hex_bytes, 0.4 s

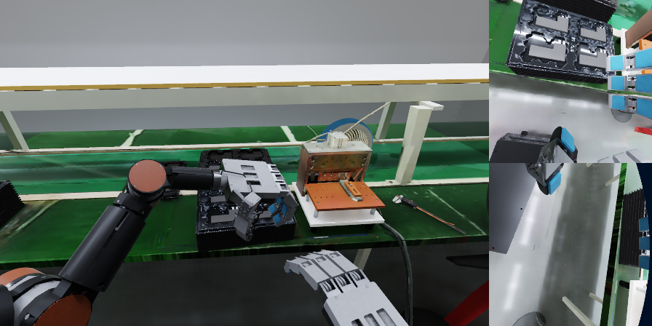R 137 514 229, -13 98 18, -26 14 -96, 141, tips -101 -33 150, -163 -199 128, -134 -218 126, -105 -236 123. L 31 426 427, -21 97 15, 67 3 74, 77, tips -103 55 141, -120 148 144, -91 162 142, -60 172 138. Base. Camera 611, 0 50 87, 100 0 0

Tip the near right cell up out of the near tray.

80080080080080080000E80080080080080080080080080080080080080080080080080080077D8008008008008008008008008008008008008DE87B7EA
